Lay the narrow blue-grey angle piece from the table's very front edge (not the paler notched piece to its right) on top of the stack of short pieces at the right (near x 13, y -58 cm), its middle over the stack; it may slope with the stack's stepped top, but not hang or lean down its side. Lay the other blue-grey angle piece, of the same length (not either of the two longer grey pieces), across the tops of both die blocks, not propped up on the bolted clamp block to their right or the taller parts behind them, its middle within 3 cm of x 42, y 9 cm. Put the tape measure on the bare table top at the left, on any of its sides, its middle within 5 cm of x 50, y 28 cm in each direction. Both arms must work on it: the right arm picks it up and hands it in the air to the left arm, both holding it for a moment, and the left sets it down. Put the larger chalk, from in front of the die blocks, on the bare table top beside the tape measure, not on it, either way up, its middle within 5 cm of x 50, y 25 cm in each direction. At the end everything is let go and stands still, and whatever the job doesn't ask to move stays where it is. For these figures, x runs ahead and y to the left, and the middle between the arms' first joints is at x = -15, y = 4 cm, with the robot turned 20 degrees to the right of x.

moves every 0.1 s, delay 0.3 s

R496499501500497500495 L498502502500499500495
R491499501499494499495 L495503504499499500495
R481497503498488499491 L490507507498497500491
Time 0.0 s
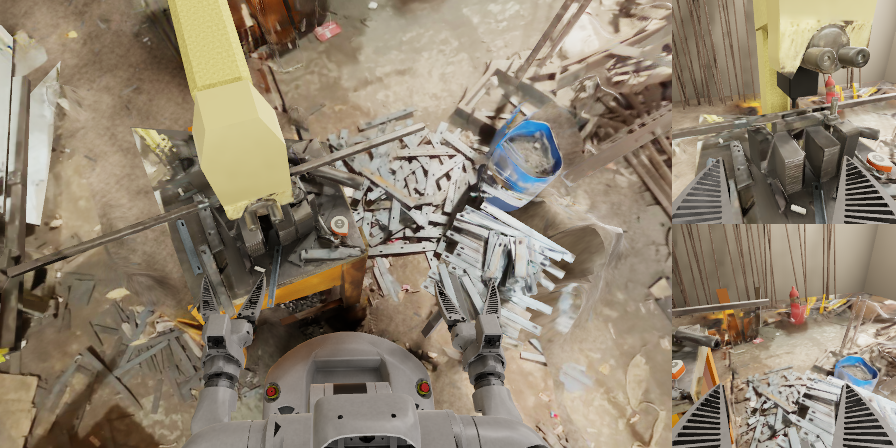C567 R572774328498539592600500502119e556720168 L439766327497532595600501503119e443719163

R474495504497483499491 L487508511499496499491
R470494505497481498491 L485508513499495499491
R468493506497480498491 L483510513498495499491
R467492506498479498491 L484510513498495499491
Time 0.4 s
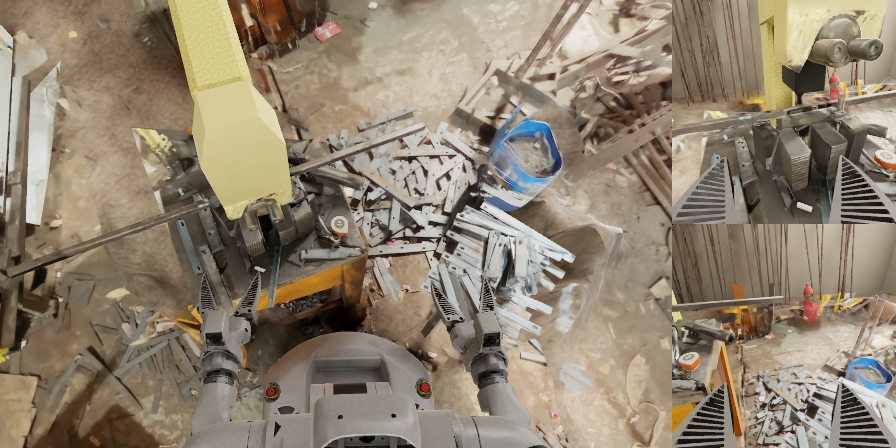C567 R566774328485543589599499517106e562723169 L436768330493534594600501507106e444723165

R468492507498479498491e551532528 L484510514499495499491
R469493507497479498491e555532536 L484511514499495499491
R469494506497479497491 L484511513498494499491e496522518
R469493506498480497491 L484510513498495499491e495522518
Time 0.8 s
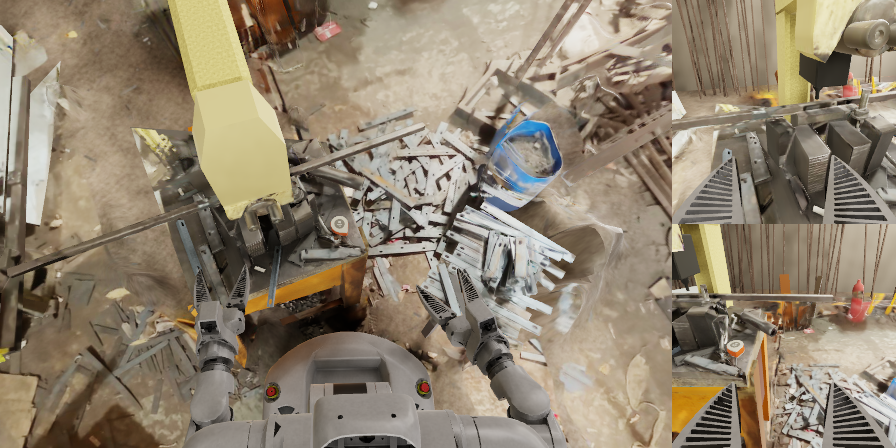C567 R552771329459548577588498548089e581736180 L428773335486537592599500515089e444734171

R470493507498480497491 L486510514498496499491
R472493507498479497491 L486511514498495499491
R473492508498479497491 L486512513499495499491
R473493508498481497491 L486513513499495499491
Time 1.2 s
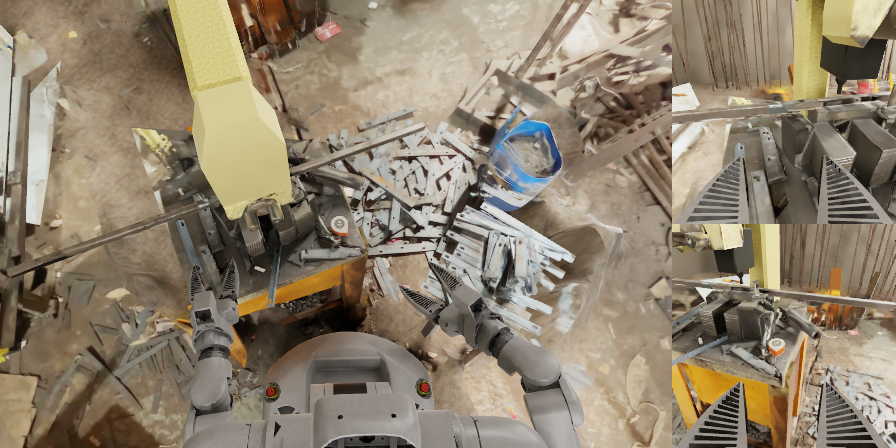C567 R540770329442552562573499569076e598745197 L422778339481540590598500521076e444741177

R473495508499483497491e535495561 L485514513498495499491
R473500509500490498491e519498545 L485513513498495499491e497516520
R472505510500497498491 L485512513498495499491e496515520
R471508511500504499491 L487512513498496499491
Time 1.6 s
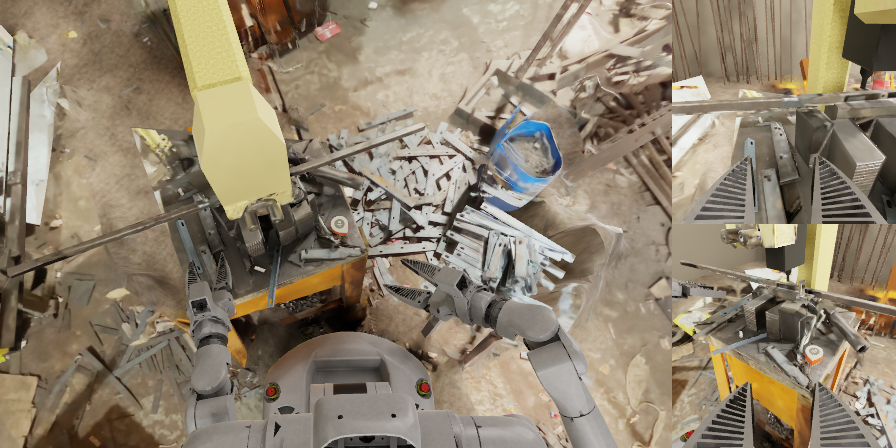C567 R526769330428556541550501587059e611749222 L415784344474543587596500529059e444750186

R471509512502507499491 L487512514499496499491
R470510511502508500491 L487513513499496499491
R471510512501509500491 L486514513498495499491
R471509513501509500491e477517513 L485513514498496500492
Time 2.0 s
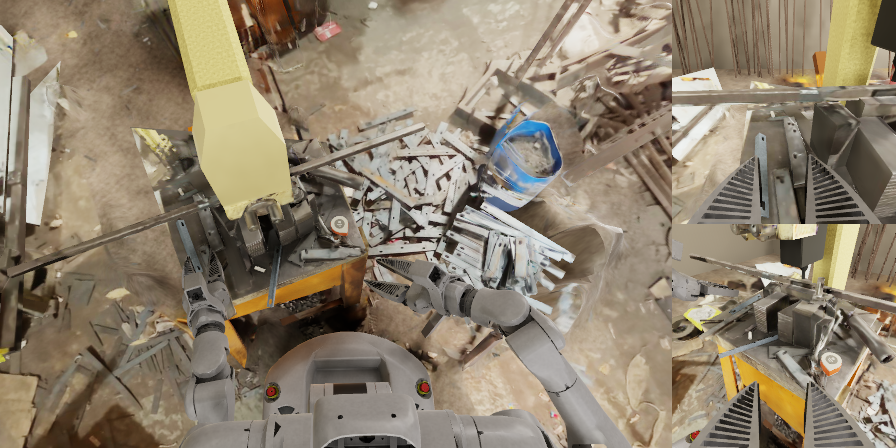C567 R513774333431558544554501584043e608753232 L409789349469545584594500535043e443756194

R471508514502509500495e478514511 L485512515499497500500
R472510513502508500500 L485512516
R471511512501508501500 L485512517500498500500
R472511513501509500500 L487509516
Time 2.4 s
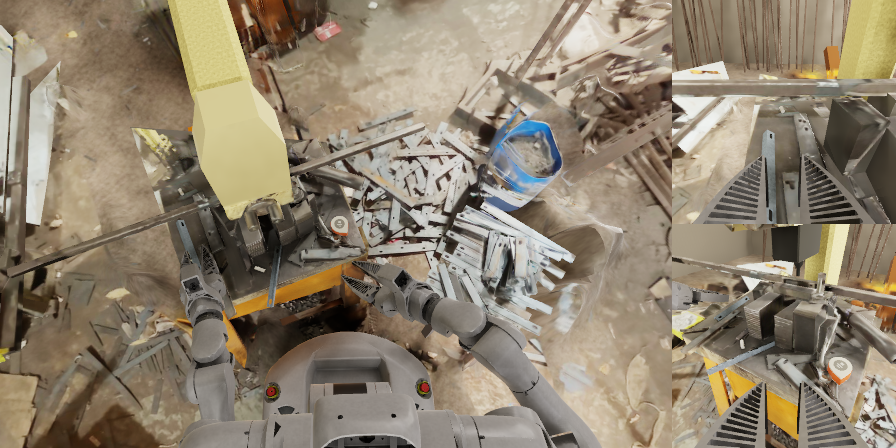C567 R502780335436557552563500578032e598760234 L404794353466547581592499539033e443760201

R471512513501509500500 L489507515
R470511513501509501500e469509503 L490506513500499500500
R470511512501509501500e470507503 L492506512
R470511513501509501500 L493505510500499500500
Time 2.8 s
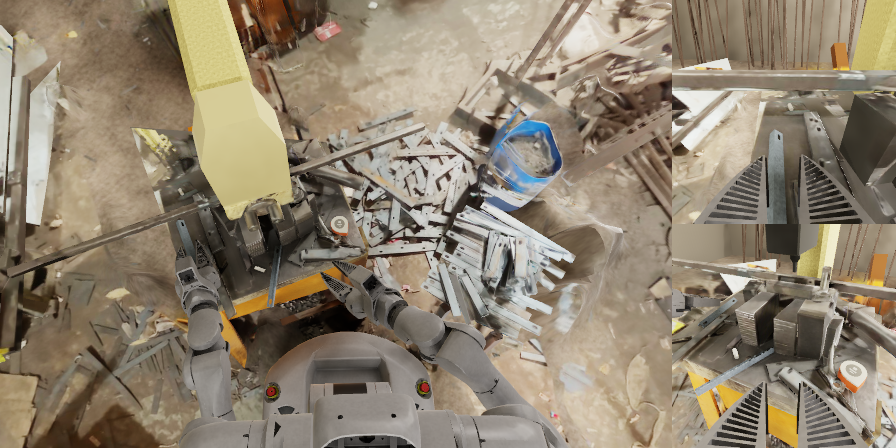C567 R487787339444557560573500569032e583766234 L398799359464548580591500541033e442762208

R470511513501509501500 L493505509
R472510511500509501500 L493503508500499500500
R475509509500509501500 L494502507
R478508506501511501500 L495502506500499500500
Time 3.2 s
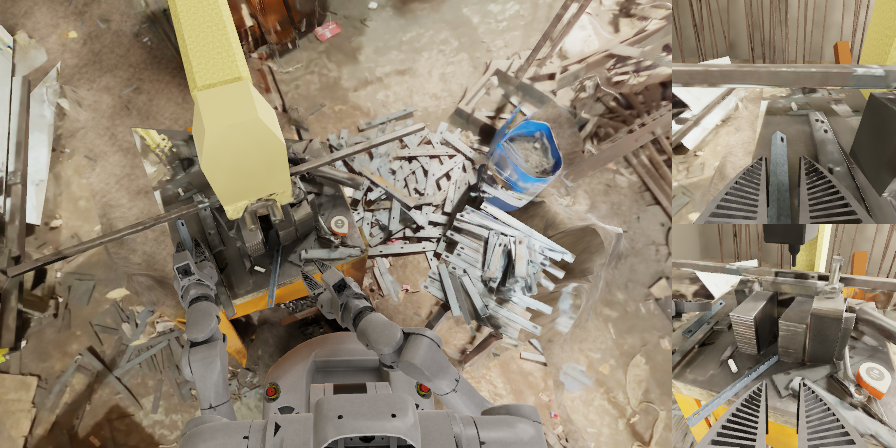C567 R475793342452557566581500559032e570768232 L396802362463548580591500542033e440764212

R481508504501513500500 L496504504
R483509501499513501500 L496502503
R485509500499512501500 L496500503
R491505499500507501500 L497499503
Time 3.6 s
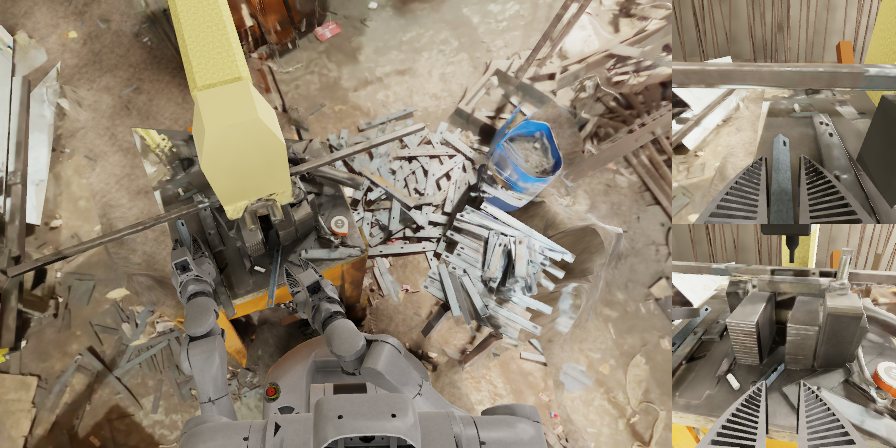C567 R467797344463556574589499545032e557767228 L394804364463549579590499543033e440764214

R492504498500506501500 L498499502
R494505500500508500500e474489484 L498499501
R493504498499505500500e476489484
R491505495498504501500
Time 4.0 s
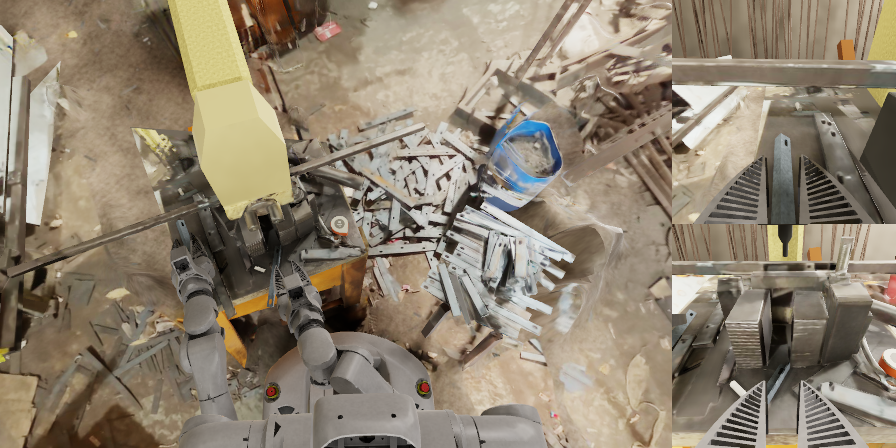C567 R464799344472555578594499534032e547764223 L394804365463549579590500543033e440765215

R494505498500505501500
R495503499500504501500
R496503499500503500500e484490490
R496503499500504500500e481488489
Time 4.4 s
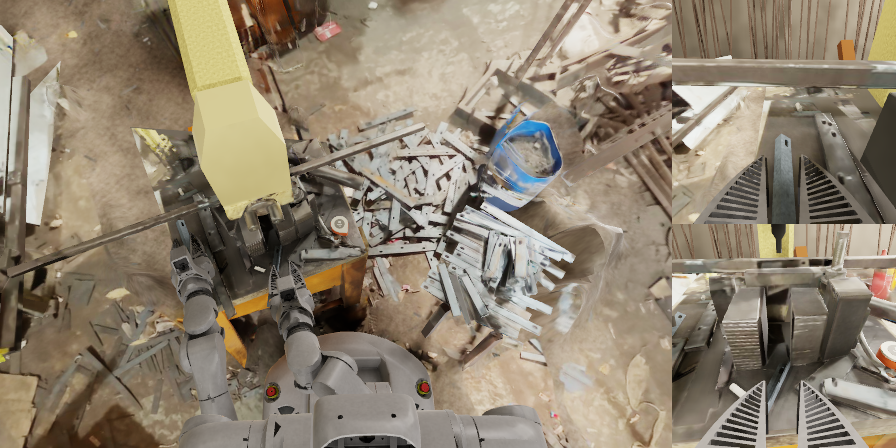C567 R461800343477556580596500528032e540761219 L393804365463548579590500543033e440765215

R495505497498503501500
R497503499499503500500
R499503501500504500500
R498502500
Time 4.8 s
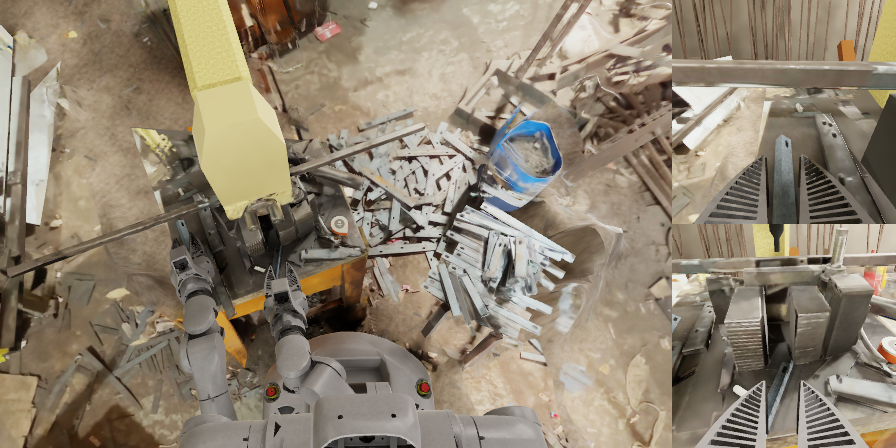C567 R459801343480556580597500524032e536758216 L393804365463548579590500543033e440765215

Re496496496
hold
R500501498
hold
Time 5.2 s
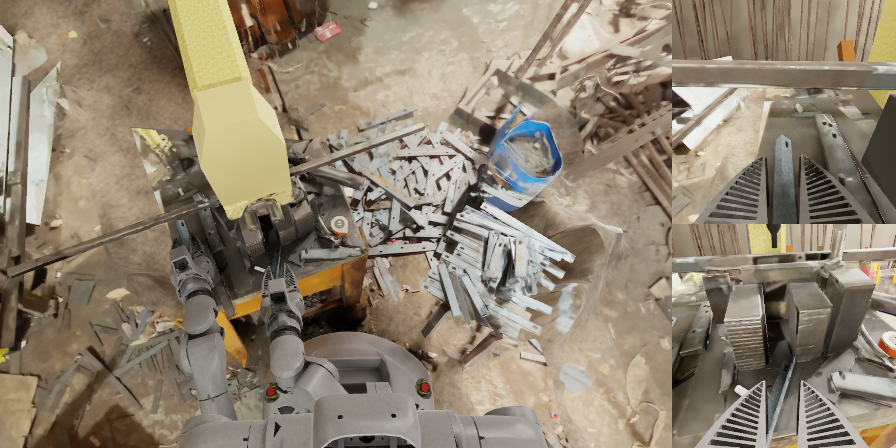C567 R459802343482556581598500521032e534757216 L393804365463548579590500543033e440765215

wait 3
R501504501 L500505500
R502507502 L500509501
R501510502 L501511500
R500511501 L503511499
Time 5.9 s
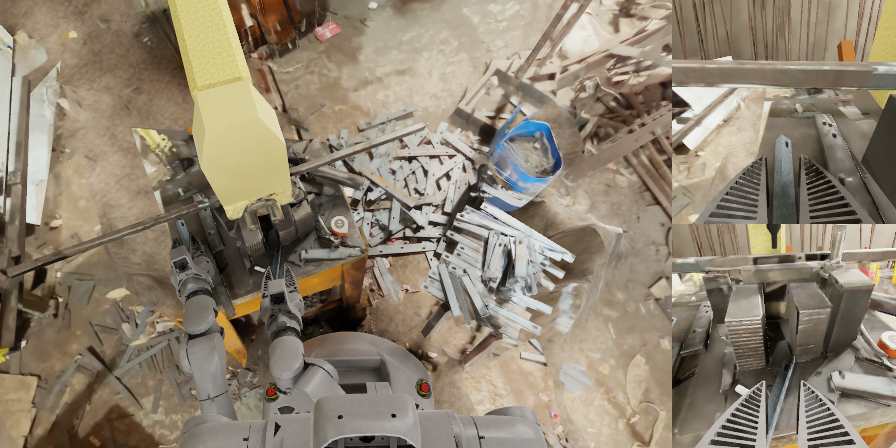C567 R459802343482556581598501521032e534757215 L393804365462548579590500543033e440765215

R499509502 L503509498
R499507503 L503509497
R499505503 L503508496
R499504502 L503508496
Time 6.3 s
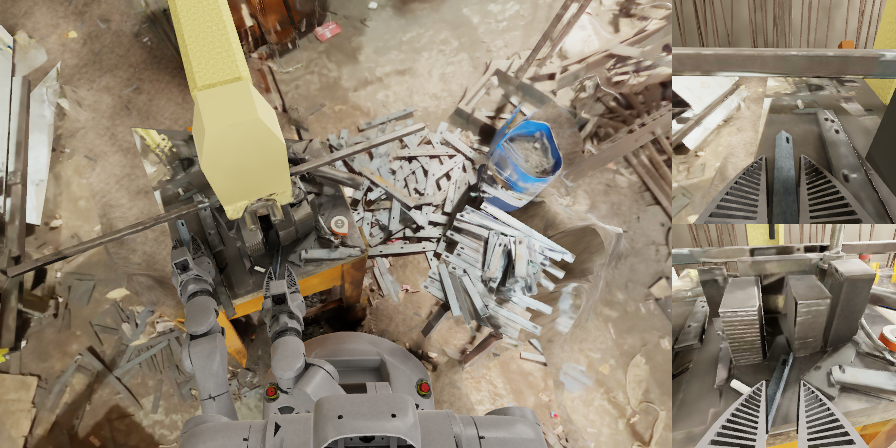C567 R459806343483556581598500521032e534757216 L393807365462548579590500543033e440765214

R499502501500500500495e497498499 L503506497499500500495
R499500501500500500495e497498498 L503505498499500500495
R499500500500500500491 L502505497499500500491
R499501499500500500491 L501505497499500499491
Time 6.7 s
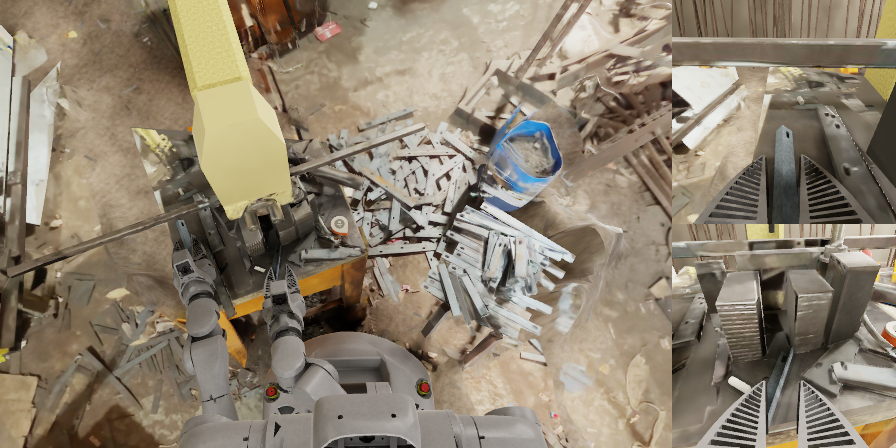C567 R459807344482556581598500521029e534757216 L393808365462547580590500543030e440764214

R499501499500500500491 L500505497499500499491
R500501500500500500491 L501505497499500500491
R500496497500500500492 L502498496499500500491
R500491495500500500494 L502493495498500499492
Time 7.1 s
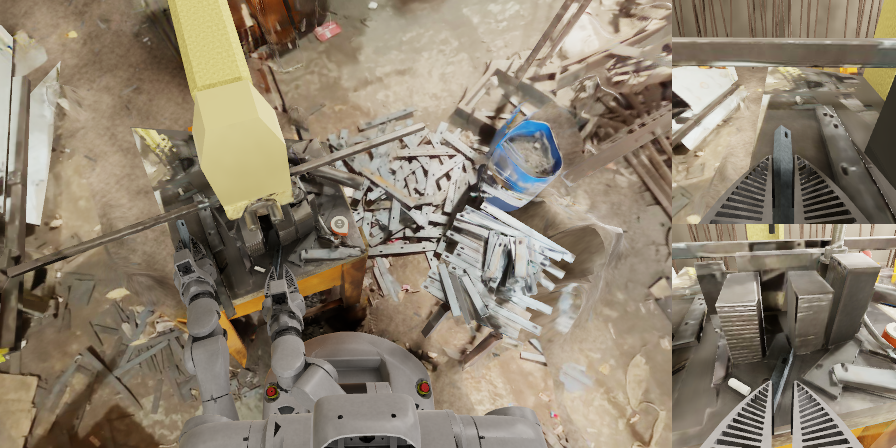C567 R459807344483556581598500521014e534757215 L393808365462547580590500543019e440764214

R501484490500500500495 L503485495499500499495
R503480487 L504480495500500499505
R502488490 L504487497
R501498496 L502498498
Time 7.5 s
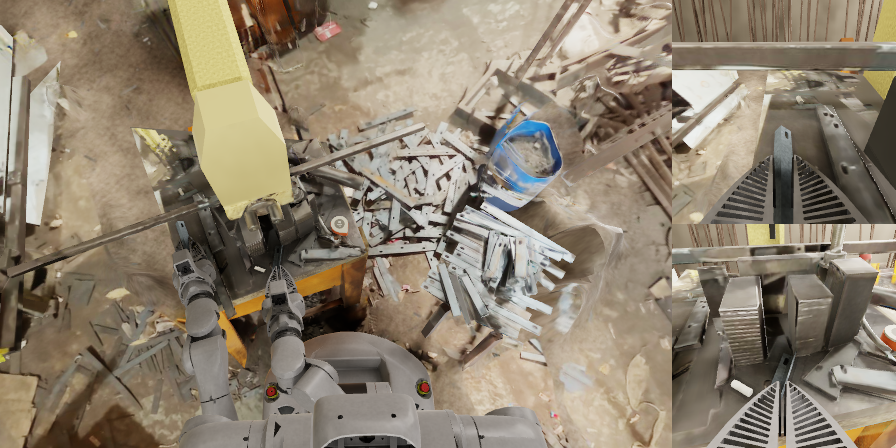C567 R459802342482555581598501521000e534756214 L394804364462548579590501543018e440764214

R501501498 L502502498
L503502498
L503502499
L503502499
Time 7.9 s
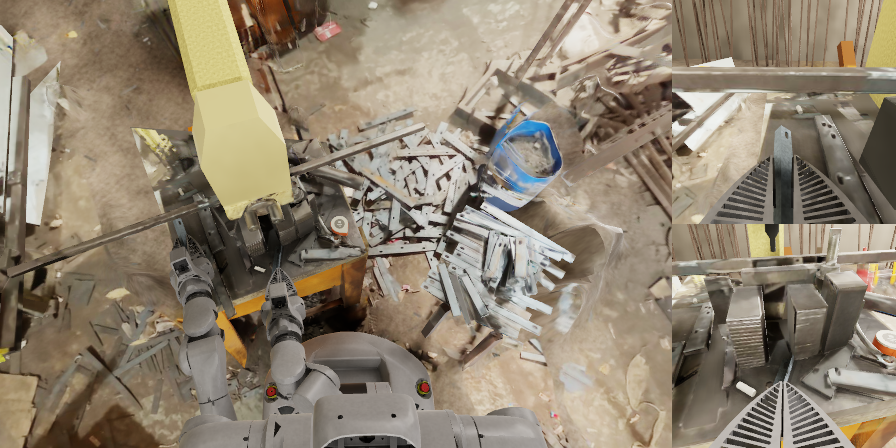C567 R460801340482556581598501521000e534755212 L394802363462548579590500543018e440764213

L503502499
L503502499
L503502499
L502501499
L502501499
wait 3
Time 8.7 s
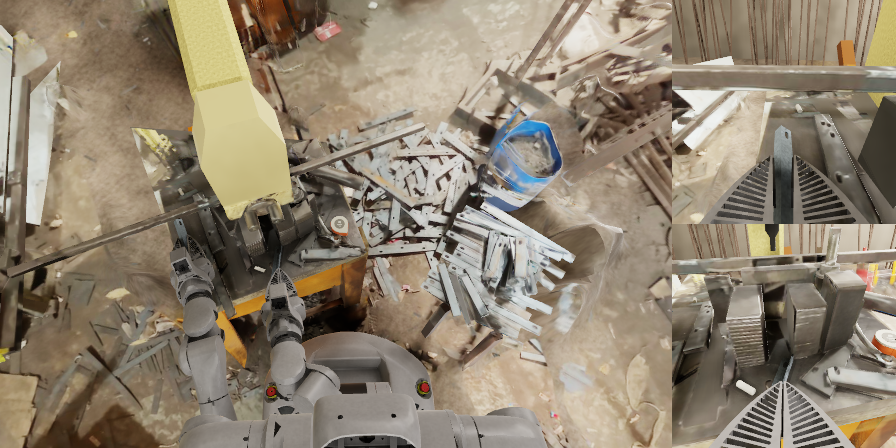C567 R460801340482556581598500521000e534755212 L394802363463549579590500543018e439764212

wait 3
R499500501500501500521 L502496497500503500500
R499501501501502500521 L505493494500506500500
R498501503502504500513 L507488485500511501500
R498501504502505500500 L512484480500516501500
R497500504502506501500 L514482476499518501500
R497500504503507501500e486491499 L516482476499519501500
R497500504503507501500e485490501 L518481479499520501500
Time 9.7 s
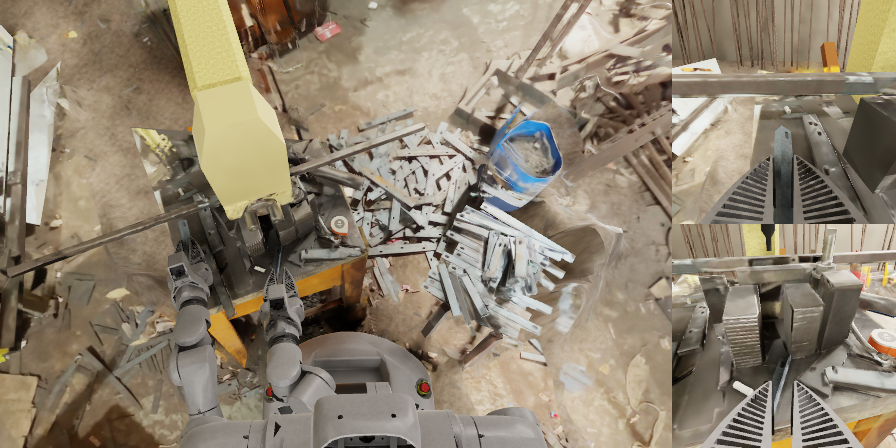C567 R460802341488554583599499515019e531754212 L399796358478548585597499526018e432758203

R497502503502507501500 L520479483499520501500
R498501505502507501500 L522478487500520502500
R498501505502507501500 L523477489500520501500
R499499507503507500500 L523479491500520501500
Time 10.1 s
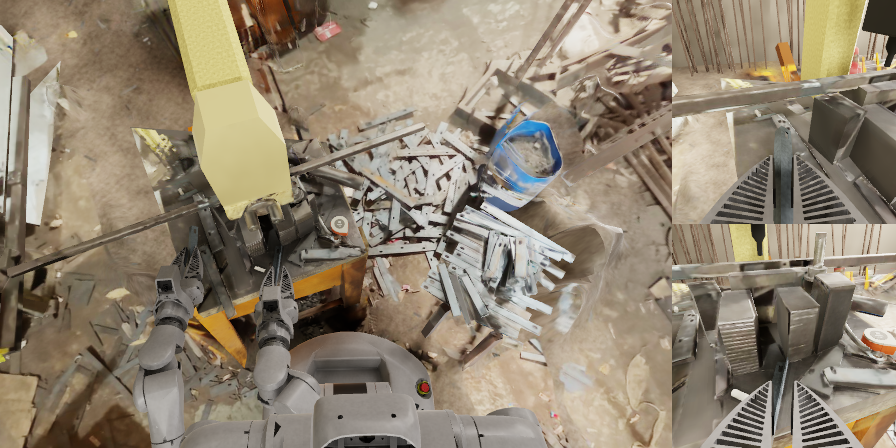C567 R459802342495551586600499506019e527751213 L406789350500549587600499501018e422749194

R499499507503506500500 L522482494500520501500
R499499507502505501500e487491505 L523489503500520501500
R499498506502503501500e491494505 L523494511500520501500
R498503503 L525497518501520501500
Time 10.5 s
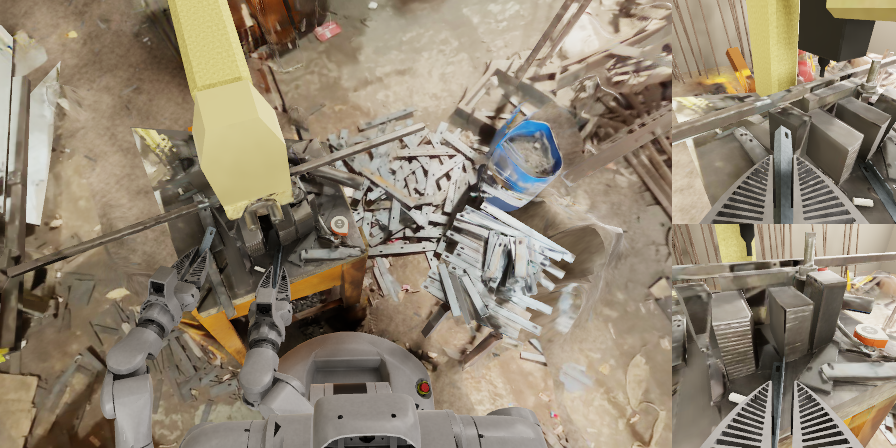C567 R459803343504548588600499496019e522749215 L418779347528548583595499469018e409739195

R499507504 L525498523501519501500
R500509505 L523498524501519501500
R500509504 L520497524501518501500
R499508504 L516496523502516502500
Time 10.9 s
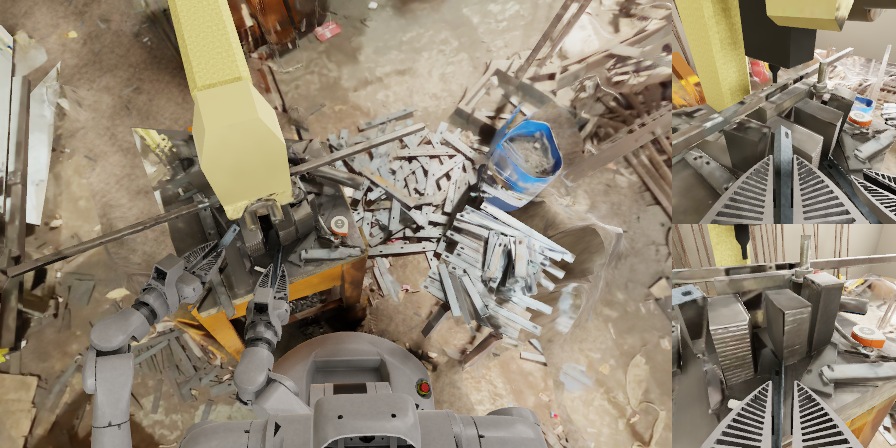C567 R459804344505547588600499495019e520748216 L428780352548549573584498446018e398735205

R499507504 L514495522502514502500
R499505504 L511496519502512502500
R499503504 L508496518502510501500
R499502504 L506497515502508501500
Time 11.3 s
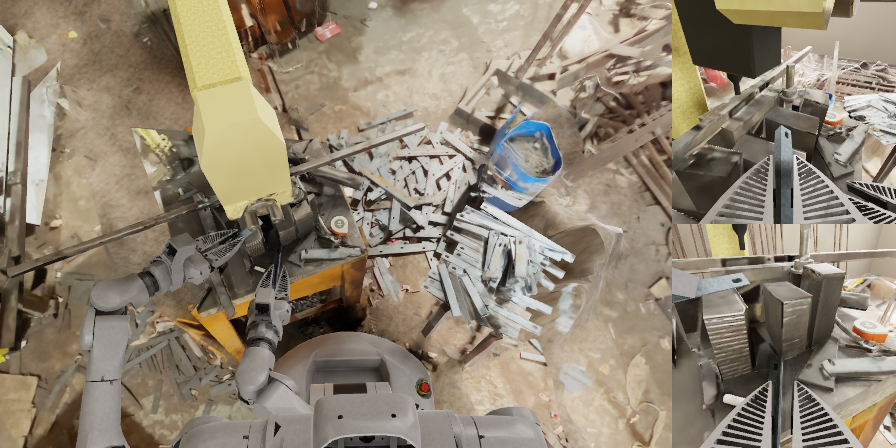C567 R459807345505547588600499495019e520748218 L439781360566549558567498426018e390732225

R499501503 L504498514502506502500e494488525
R499500503500500501495 L504501512501504502500e494487519
R499500503500500501495 L502501510501503501500
R499500502500500501491 L501501508
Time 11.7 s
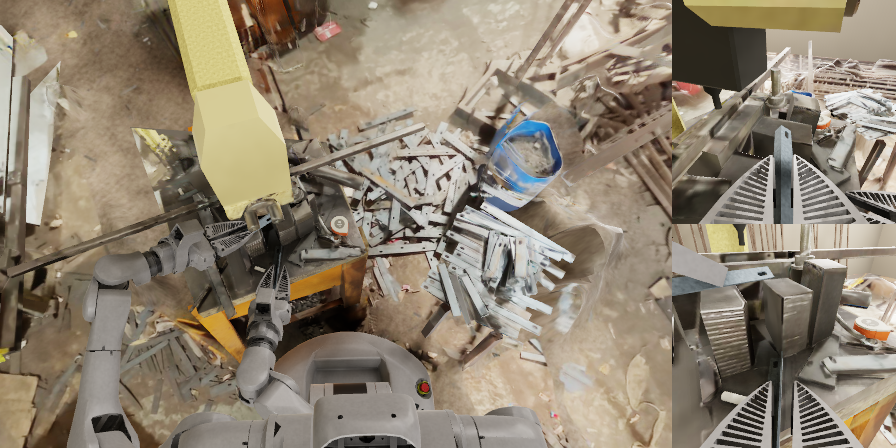C567 R459808345505547588600499495019e520748218 L443782364572549550558499419018e387730236

R499500502500500501493 L501502506
R499500502500500501495 L501503504
R499500502500500500495 L499504504e497493504
R499495500 L498504504e496491504
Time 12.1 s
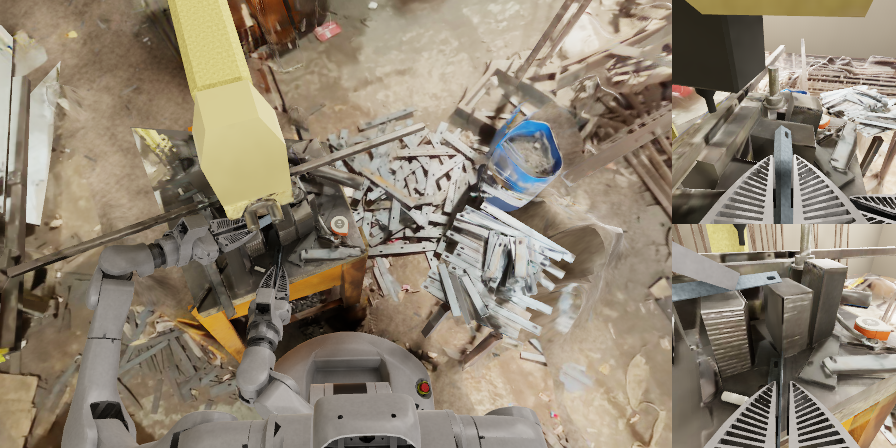C567 R459808345505547588600499495006e520748218 L445783366573548549556499417018e386728240

R500490498 L497502502
R500491498 L498501501
R500494497 L498500501500500500517
R500493497500501500505 L498500501500500500517
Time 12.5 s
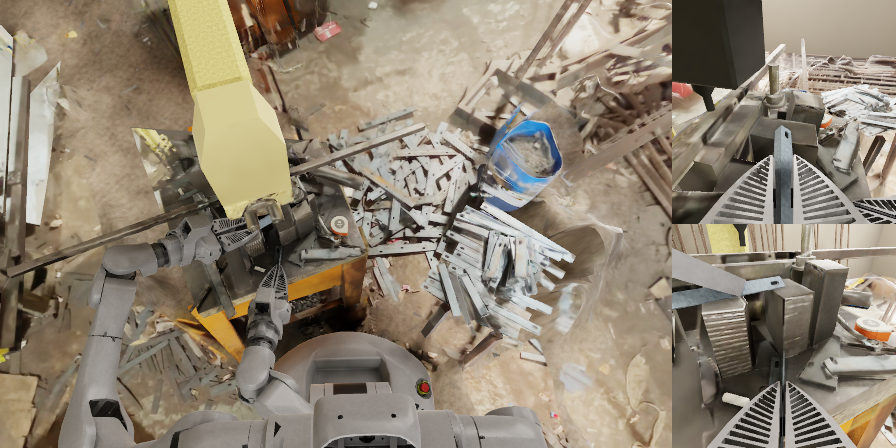C567 R458806345505547588600500495002e520748218 L445785367572549549556500417018e386727241

R500493497 L498500501500500500511
R500494497 L498500501
R500497498e502501498 L498500501e497493502
R500497498 L498500501e497493502
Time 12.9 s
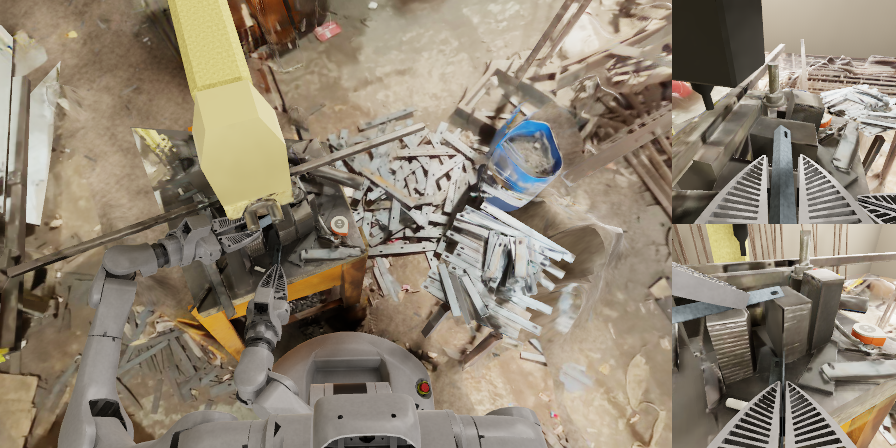C567 R458804344505547588600500494002e520748217 L445785367573548549556499417032e385726241

R500496498 L497501501
R499494499 L497501501
R500496498 L498500501
R500498498 L498500501
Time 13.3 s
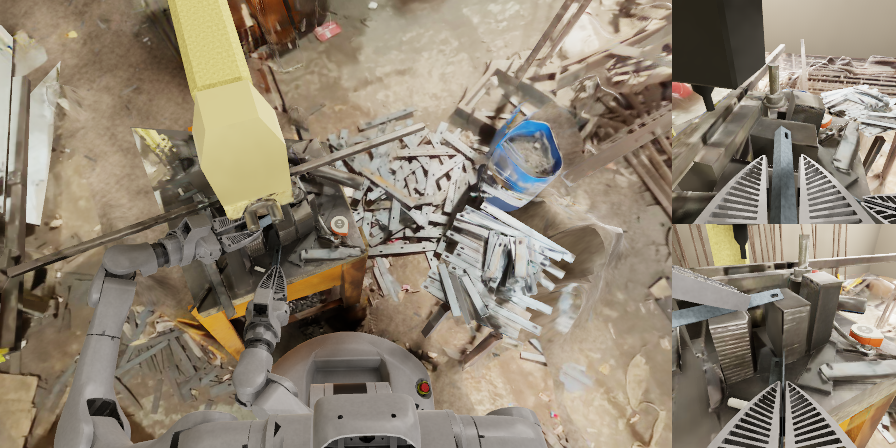C567 R458802343505547588600500494002e520748216 L445785367573548549556499417033e385725241

L498500501
L498500501
L498500501
hold
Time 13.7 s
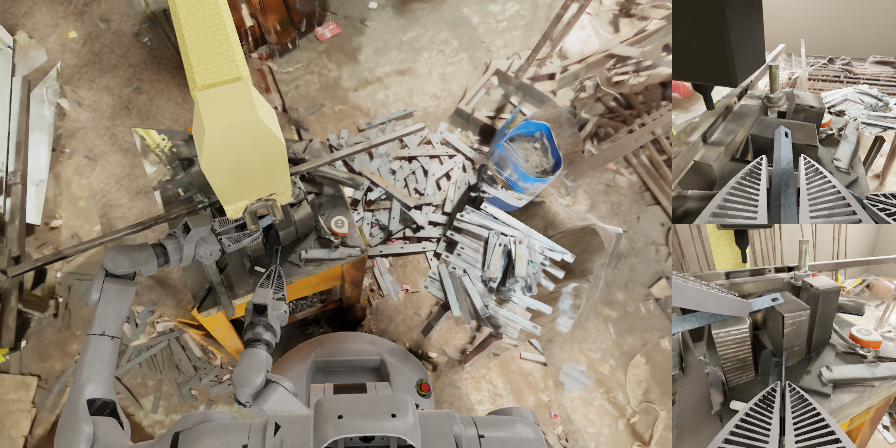C567 R458801343505547588600500494002e521748215 L445785367572548549556499417033e385725241

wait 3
R501499500501497500500 L499496499
R503498500502494500500 L498493498
R502500500501496500500e513509495 L499495498e498496498
R505499500503492500500 L498492495500499500500
R507496501505485500500 L495485493
R516497501504484500500 L496489488499494500500
R522499499503485500500e546514483 L497495485499489500500
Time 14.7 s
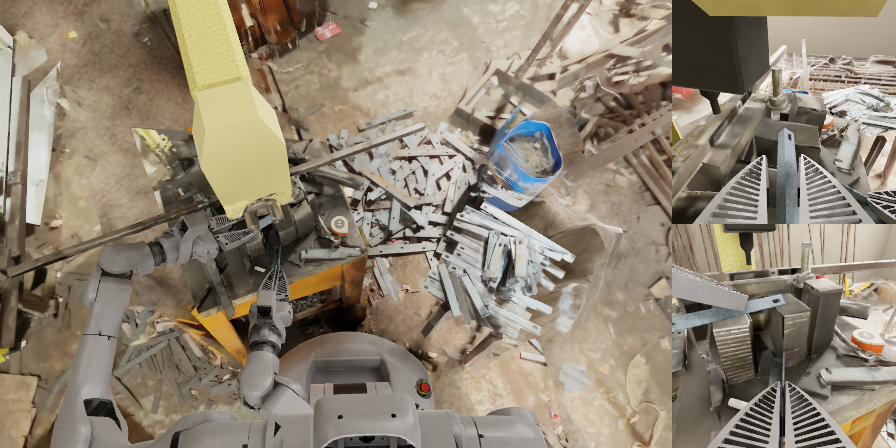C567 R459800343498544590600500502002e529752213 L443781367572548550557501418033e384723239

R530498501501487499500e543510486 L501504478498487499500
R533498499498489499500 L501507477498486498500
R535497501498492499500 L501506477499486498500
R535498501498494499500 L500504478499486498500
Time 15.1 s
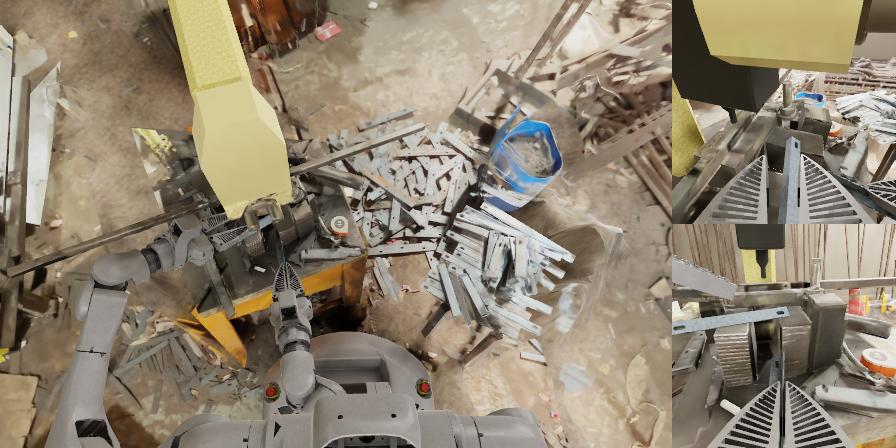C567 R469798344477540588597500525002e547759208 L440776364562548562570503429033e385724225

R534501500498497500500 L499503479499485498500
R535502500 L499502480499485499500
R534503500499501500500 L500503480499485499500
R534502500 L500504481500485499500
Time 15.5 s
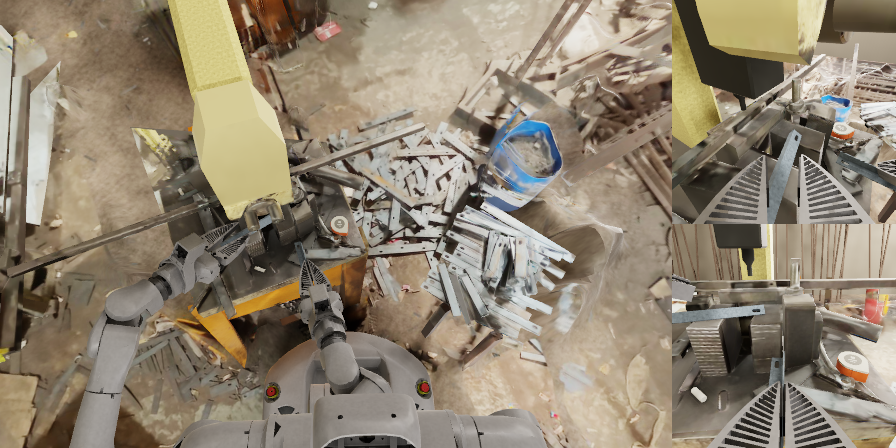C567 R484797346472543586595500531002e560760206 L439776357547547575584503445033e392728209

R533502500499501500500 L501508481500485498500
R533502500499501500500 L501512482500485499500
R533502500498501500500 L501514483500485500500
R533502500 L502515483500485499500
